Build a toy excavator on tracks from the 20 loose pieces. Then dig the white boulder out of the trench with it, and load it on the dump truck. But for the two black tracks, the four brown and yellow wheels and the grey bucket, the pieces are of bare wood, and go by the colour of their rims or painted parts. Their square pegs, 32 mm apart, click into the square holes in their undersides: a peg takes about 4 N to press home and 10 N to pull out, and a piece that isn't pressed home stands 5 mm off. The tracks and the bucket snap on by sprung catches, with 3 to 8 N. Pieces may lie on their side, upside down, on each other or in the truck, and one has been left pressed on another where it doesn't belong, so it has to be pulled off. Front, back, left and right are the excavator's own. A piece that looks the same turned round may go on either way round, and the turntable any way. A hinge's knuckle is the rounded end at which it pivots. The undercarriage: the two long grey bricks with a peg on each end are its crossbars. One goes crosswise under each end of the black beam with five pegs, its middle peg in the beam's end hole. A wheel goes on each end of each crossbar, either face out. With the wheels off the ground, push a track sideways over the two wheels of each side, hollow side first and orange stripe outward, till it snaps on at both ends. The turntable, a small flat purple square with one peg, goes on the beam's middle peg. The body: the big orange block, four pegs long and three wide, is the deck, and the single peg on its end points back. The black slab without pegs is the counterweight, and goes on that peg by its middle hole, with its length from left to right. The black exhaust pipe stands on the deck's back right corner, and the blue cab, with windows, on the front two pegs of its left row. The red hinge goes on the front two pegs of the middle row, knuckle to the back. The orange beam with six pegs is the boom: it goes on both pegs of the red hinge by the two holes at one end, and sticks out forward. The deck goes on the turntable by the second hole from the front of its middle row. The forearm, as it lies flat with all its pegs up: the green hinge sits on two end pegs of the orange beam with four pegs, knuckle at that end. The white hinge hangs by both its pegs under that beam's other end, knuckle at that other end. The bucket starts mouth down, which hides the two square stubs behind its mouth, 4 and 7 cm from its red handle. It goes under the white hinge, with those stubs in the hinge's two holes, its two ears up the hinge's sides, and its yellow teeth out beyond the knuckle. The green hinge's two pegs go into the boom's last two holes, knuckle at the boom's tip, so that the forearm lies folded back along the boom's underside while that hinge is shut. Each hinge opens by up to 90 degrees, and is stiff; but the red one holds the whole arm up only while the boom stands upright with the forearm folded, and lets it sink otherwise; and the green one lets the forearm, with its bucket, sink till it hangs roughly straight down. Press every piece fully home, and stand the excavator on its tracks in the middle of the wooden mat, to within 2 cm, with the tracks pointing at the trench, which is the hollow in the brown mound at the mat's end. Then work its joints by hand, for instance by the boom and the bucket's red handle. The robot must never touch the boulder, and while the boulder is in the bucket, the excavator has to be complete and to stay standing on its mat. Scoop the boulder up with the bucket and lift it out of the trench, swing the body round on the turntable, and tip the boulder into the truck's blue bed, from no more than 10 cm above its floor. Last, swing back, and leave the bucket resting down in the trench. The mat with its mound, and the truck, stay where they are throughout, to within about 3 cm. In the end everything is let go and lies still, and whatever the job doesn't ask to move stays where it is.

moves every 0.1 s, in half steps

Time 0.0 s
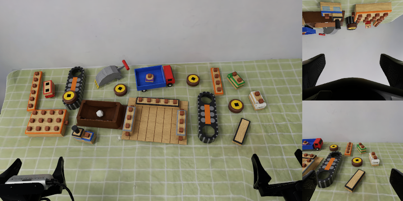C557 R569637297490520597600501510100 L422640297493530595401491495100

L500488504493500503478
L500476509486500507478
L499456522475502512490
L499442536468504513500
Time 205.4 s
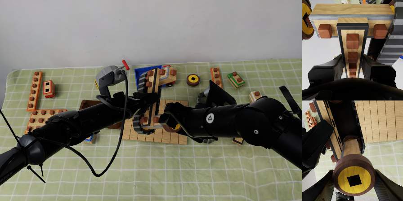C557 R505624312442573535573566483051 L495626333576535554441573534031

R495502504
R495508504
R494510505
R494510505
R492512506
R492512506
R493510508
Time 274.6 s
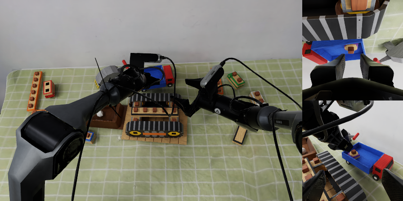C557 R515650356425527560562500578077 L483664378505577564401498511027

L507526523501510497500
L507520521500506496500
L508518518
L509518520
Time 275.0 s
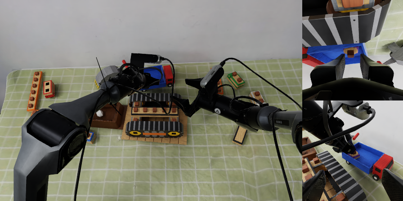C557 R515650356425527560562500578077 L484667381508577563401498515027

L508518518
L506514513
L506512513
L507514514
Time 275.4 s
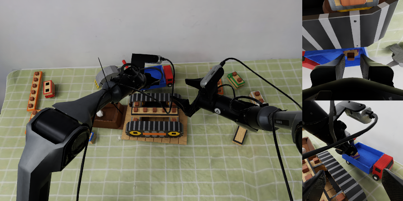C557 R515650356425527560562500578077 L484669382508577563401498515027

L507514514
L505510511
L506508508
L505504506
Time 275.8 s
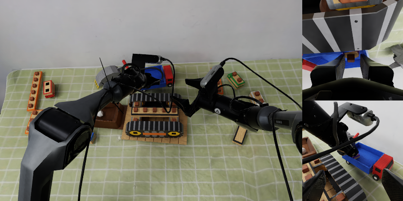C557 R515650356425527560562500578077 L484670383508577563401498515027

L505504506
L505504506
L504504505
L504504503
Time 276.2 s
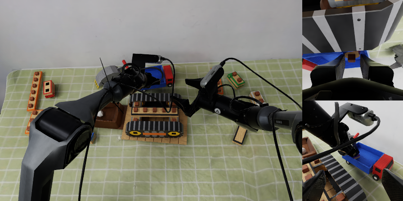C557 R515650356425527560562500578077 L485670384509577563401499515027

hold
hold
hold
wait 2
R506502489501494497500
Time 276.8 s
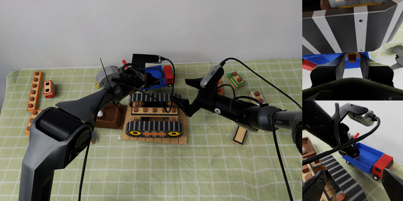C557 R516650356425527560562500578077 L485671384509577563401499515027

R512502479500488496500 L500502500
R522508457498476492500 L500502500500500500473
R526512437497468488500 L500502500500500500473
R530514422496462486500 L500482500501500502488
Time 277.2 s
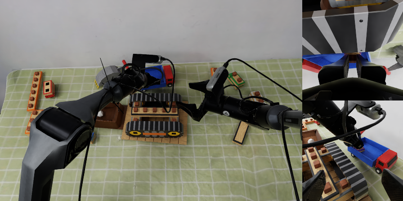C557 R520652351419531550552498585077 L485671384509577563401499515012

R530516413494460487500 L499464498501500502489
R532520412491462486500 L506442484498498501489
R534522411487464486500 L514422469
R525516431490474489500 L513430472
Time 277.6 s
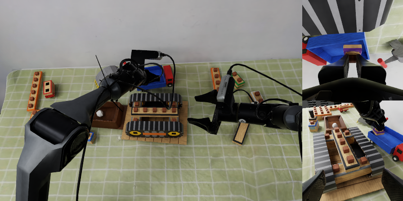C557 R525655339413539531534499594077 L485664382508577563401499514012

R513508457493486494500 L524438456
R502500477497494499500 L529446440498498501490
R499496487 L531446428496496502490
R500496491 L521462446
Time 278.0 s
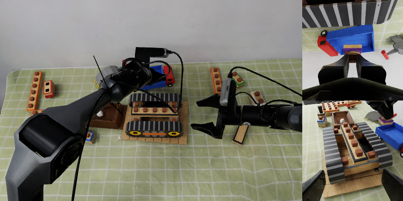C557 R527656336413540527530500595077 L490655375509578562401501513012

R498496492 L515468442497496504490
R498498492 L512470431497494504490
R499498494 L512466417497494504490
R500500496 L510472440
